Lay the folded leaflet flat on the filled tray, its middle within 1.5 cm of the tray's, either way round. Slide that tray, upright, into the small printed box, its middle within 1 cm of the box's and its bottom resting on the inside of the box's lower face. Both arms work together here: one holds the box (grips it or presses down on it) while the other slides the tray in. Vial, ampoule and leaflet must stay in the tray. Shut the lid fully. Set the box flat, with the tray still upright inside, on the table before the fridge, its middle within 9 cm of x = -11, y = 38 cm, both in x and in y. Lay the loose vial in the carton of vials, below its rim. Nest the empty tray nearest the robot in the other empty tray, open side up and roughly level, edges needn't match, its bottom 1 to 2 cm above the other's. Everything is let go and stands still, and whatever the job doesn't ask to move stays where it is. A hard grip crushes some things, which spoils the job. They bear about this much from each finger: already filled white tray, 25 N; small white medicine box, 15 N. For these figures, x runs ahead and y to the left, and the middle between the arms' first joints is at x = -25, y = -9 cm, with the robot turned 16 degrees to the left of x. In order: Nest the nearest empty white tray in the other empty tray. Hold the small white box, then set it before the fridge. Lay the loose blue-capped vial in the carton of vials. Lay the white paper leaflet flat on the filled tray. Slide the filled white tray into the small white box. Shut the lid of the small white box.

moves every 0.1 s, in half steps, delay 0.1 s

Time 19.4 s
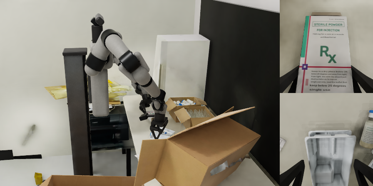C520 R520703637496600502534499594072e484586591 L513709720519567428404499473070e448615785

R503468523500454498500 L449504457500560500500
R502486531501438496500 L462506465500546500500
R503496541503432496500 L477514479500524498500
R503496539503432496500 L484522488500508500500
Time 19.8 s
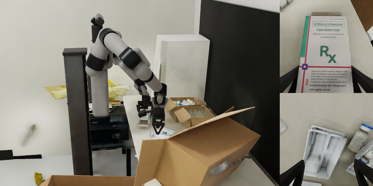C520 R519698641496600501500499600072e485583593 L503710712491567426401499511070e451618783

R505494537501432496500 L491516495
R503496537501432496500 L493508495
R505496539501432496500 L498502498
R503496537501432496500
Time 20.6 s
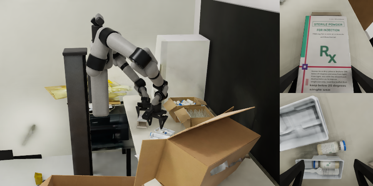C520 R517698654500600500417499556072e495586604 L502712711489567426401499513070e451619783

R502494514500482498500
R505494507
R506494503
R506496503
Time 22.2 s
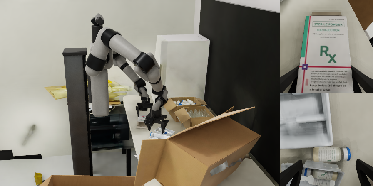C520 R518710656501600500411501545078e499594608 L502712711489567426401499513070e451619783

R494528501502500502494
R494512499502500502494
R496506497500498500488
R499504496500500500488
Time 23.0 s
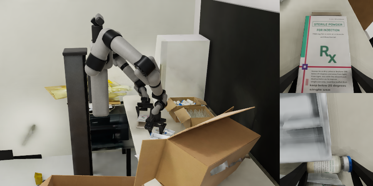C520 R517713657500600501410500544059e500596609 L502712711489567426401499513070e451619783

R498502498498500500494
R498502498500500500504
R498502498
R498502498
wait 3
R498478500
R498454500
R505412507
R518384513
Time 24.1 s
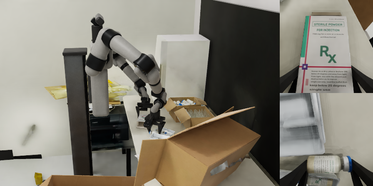C520 R516705657499600501410499544059e499592609 L502712711489567426401499513070e451619783

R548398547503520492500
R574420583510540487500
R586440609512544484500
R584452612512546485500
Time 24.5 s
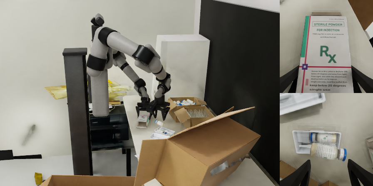C520 R525690667504600504420501561053e499584610 L502712711489567426401499513070e451619783

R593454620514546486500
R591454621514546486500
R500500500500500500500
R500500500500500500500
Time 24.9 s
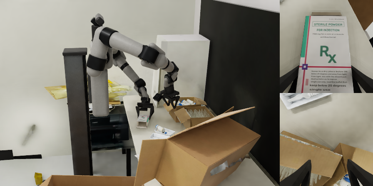C520 R542681688516598510441501581052e505585618 L502712711489567426401499513070e451619783

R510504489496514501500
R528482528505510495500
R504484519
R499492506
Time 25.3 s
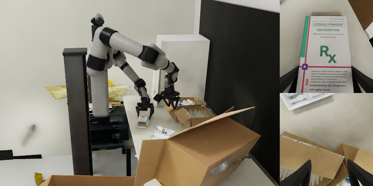C520 R543682687516598508444502583052e505586618 L502712711489567426401499513070e451619783

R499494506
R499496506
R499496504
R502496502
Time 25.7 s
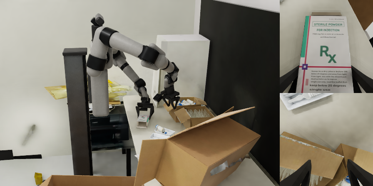C520 R543682687516598508444502583052e505586618 L502712711489567426401499513070e451619783

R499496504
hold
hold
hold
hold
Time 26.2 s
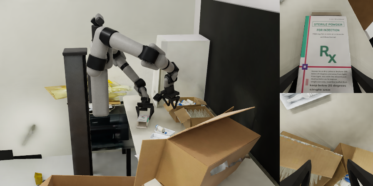C520 R542682687516598509444502583052e505586618 L502712711489567426401499513070e451619783

R488508486500500502500
R475516474497502506500
R457532446494504511515
R439546427492506517515
R434550422492508517518
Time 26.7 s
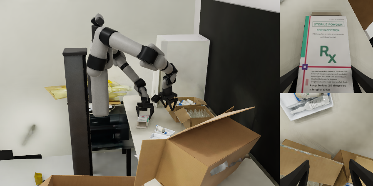C520 R537685681511599507444501583062e503586615 L502712711489567426401499513070e451619783

R439544431494506515511
R456532452496504512509
R473522464497504508505
R486510484
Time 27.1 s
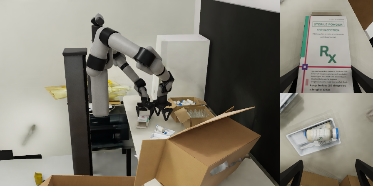C520 R527692670502600503448499585077e500587610 L502712711489567426401499513070e451619783

R491508491
R495506495
R495506495
R495506495
R497506495
R496504497
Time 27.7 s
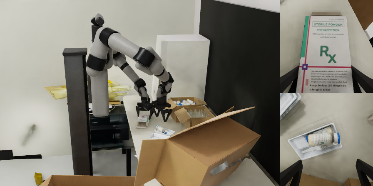C520 R526693669501600502448499586078e500587609 L502712711489567426401499513070e451619783

hold
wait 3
R495522489498494500500
R493542481496488501500
R486556482497490504500
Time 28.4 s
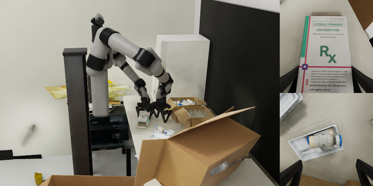C520 R525696667502600502446500584078e500588609 L502712711489567426401499513070e451619783

R491556489498492502500
R494546497
R498538502
R502520502502500500494
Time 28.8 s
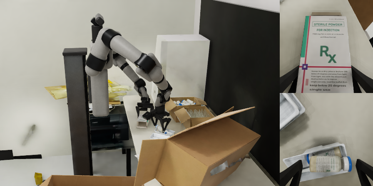C520 R523706665500600500442500581078e501594610 L502712711489567426401499513070e451619783

R504508501500500500494
R504500501500500500488
R504500501500500500488
R504500501500500500488
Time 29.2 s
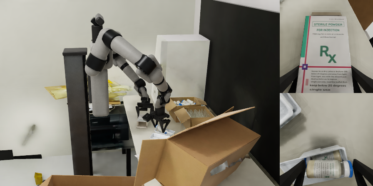C520 R523708665500600501442500581063e501596611 L502712711489567426401499513070e451619783

R504500499500500500489
R504500501500500500492
R504500501500500500494
R502500500500502500494
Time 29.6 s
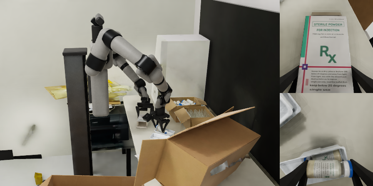C520 R523708665500600501442499581059e501596611 L502712711489567426401499513070e451619783

R502500498500502500504
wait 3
R500474500
R500448500
R507408507
R514386514
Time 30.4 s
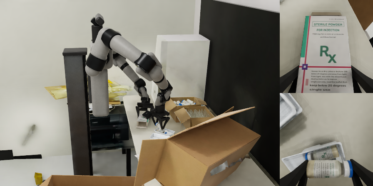C520 R523702665498600501443498582059e501592610 L502712711489567426401499513070e451619783

R547402555504510486500
R577426589509524477500
R583450616511528477500
R585460620511528479500
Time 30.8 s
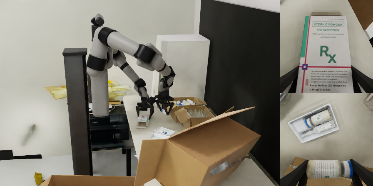C520 R533685676508600503453501588059e501584612 L502712711489567426401499513070e451619783

R592468623511528477500
R586478623511526481500
R585494616506520487500
R588500613504514488500
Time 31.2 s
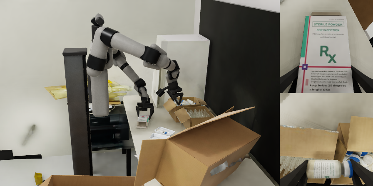C520 R556679702525597506474500597059e508590629 L502712711489567426401499513070e451619783

R584506610504512488500
R580512608503510490500
R553522582503506494500
R526526562505502497500
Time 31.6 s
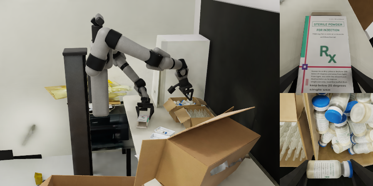C520 R574680717533594504484501599059e512597647 L502712711489567426401499513070e451619783

R509536540
R507542521
R503542510
R499538510
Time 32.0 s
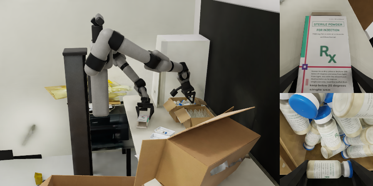C520 R578688722534594505485500599059e510602659 L502712711489567426401499513070e451619783

R496518514
R492504513
R499496508
R499494508
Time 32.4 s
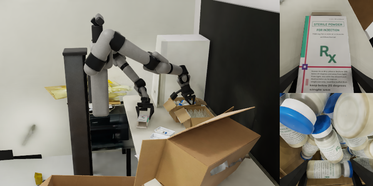C520 R577692723534594505485500599059e509604662 L502712711489567426401499513070e451619783

R499494508
R499494506
R499496504
R499498506
R499498504
hold
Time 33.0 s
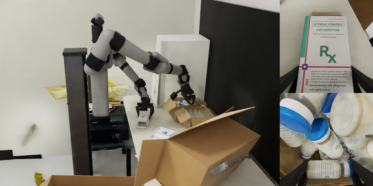C520 R577692723534594506485500599059e510604662 L502712711489567426401499513070e451619783

hold
hold
R500502500500500500514
R500500500500500500507
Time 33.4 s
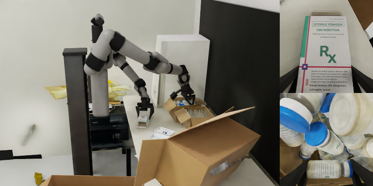C520 R577692724534594506485500599061e510604662 L502712711489567426401499513070e451619783

hold
hold
hold
hold
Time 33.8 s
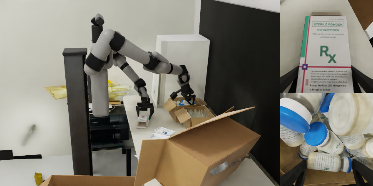C520 R577692724534594506485499599066e510604662 L502712711489567426401499513070e451619783

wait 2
R494476499
R490452499
R479438477498498500500
R470442450
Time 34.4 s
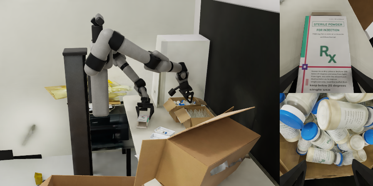C520 R572684726532594508482497598066e510600653 L502712711489567426401499513070e451619783

R443470401495496503500
R425488371495494505500
R419500352493494507500
R421502356495496507500
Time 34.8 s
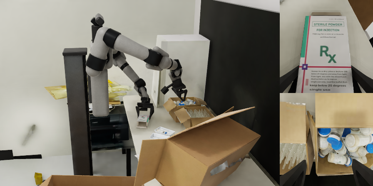C520 R556680705527596507476500597066e509591631 L502712711489567426401499513070e451619783

R422502364497494508500
R423506365497492510500
R429514357495490509500
R431518355495490509500
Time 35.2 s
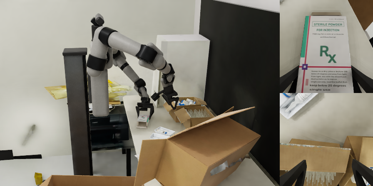C520 R541682682521597507470500595066e501583612 L502712711489567426401499513070e451619783

R429520357495490509505
R428520361495490509505
R428520363494490511505
R426520363494490511500
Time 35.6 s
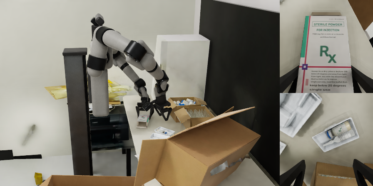C520 R526687654513599505461501592070e488577599 L502712711489567426401499513070e451619783

R426518363497490510500
R424518363497490510500
R425520365494490511500
R427522367494490511500
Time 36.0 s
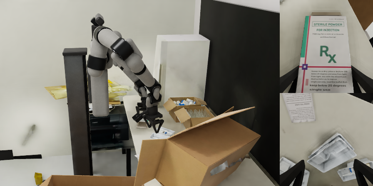C520 R511691627505600503452500588071e475573591 L502712711489567426401499513070e451619783

R447542396495494505500
R462560424497498504500
R474578466
R478588481
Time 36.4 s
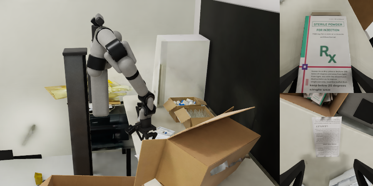C520 R502700607502600500449501586071e470575588 L502712711489567426401499513070e451619783

R484570496e529554498
R490550499e517542496
R498524498
R497510492
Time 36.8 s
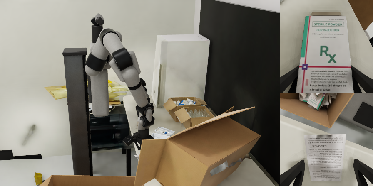C520 R499713607499600501448499585071e476583588 L502712711489567426401499513070e451619783

hold
R503502496
R503502496
R503502496
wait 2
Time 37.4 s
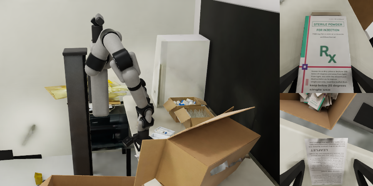C520 R499713606499600501448499585071e476584588 L502712711489567426401499513070e451619783

hold
R501502496
R501504492
R499506492
R498504498
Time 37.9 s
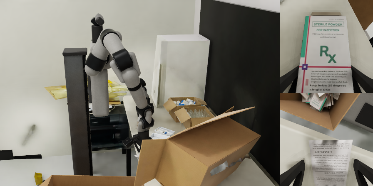C520 R499714604500600500448500586071e476584588 L502712711489567426401499513070e451619783

R500504502
R501506504
R501508504
R501508506
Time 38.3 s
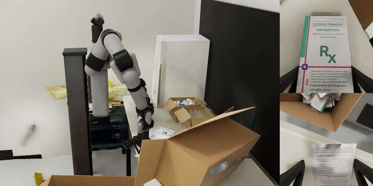C520 R499715603500600499448501586071e476585588 L502712711489567426401499513070e451619783

R501508506
R500500500
hold
R500498500
hold
R500500500500500500494
R502500502500500500494
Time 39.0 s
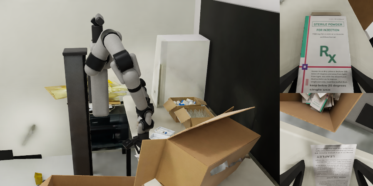C520 R499715603500600500448500586071e477585588 L502712711489567426401499513070e451619783

R500500502500500500488
R500498500500500500488
R500500502500500500488
R500500502500500500494
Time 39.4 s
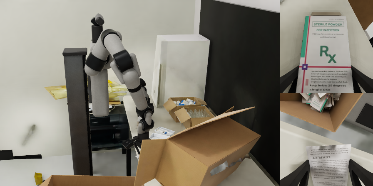C520 R499715603500600500448500586056e476585588 L502712711489567426401499513070e451619783

R498500502500500500494
R500500502500500500494
R502500500500500500504
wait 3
R500480500
R500460500
R504428501
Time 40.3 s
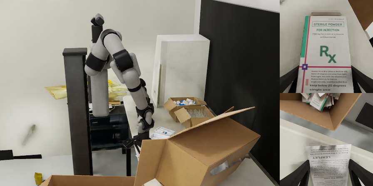C520 R500713604500600500448500585056e475584588 L502712711489567426401499513070e451619783

R498410498
R514428528500518498500
R532454559500536498500
R543482601502552500500
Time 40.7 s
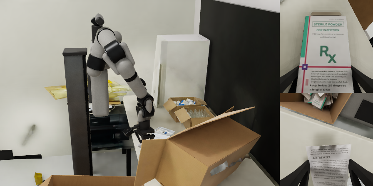C520 R501699607500600499457501590056e469575587 L502712711489567426401499513070e451619783

R552498622500562500500
R551510632502564500500
R543512633502564502500
R545510629502564502500
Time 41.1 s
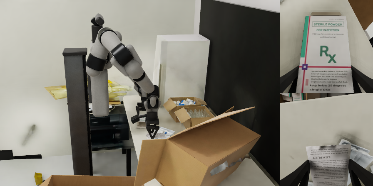C520 R512698630501600499502501600056e477580589 L502712711489567426401499513070e451619783

R547510633502564500500
R543510627502562500500
R536510624504558503500
R524508592504542503500
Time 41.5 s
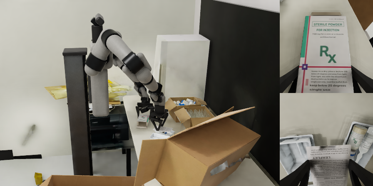C520 R524699654502600499549500587056e488590595 L502712711489567426401499513070e451619783

R511506564504524503500
R502504527500512502500
R501500510
hold
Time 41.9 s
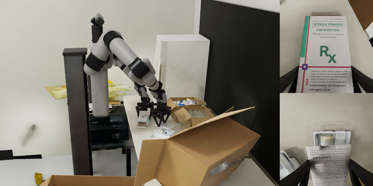C520 R526700665501600500562500578056e494597599 L502712711489567426401499513070e451619783

hold
hold
R499514504
R499528510502500502500
R499534510
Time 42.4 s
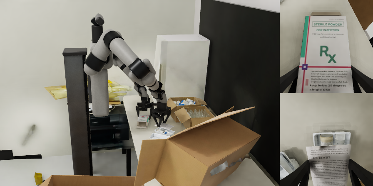C520 R526702666500600500563500578056e494598600 L502712711489567426401499513070e451619783

R503530506
R505524507
R503520505
R503510505
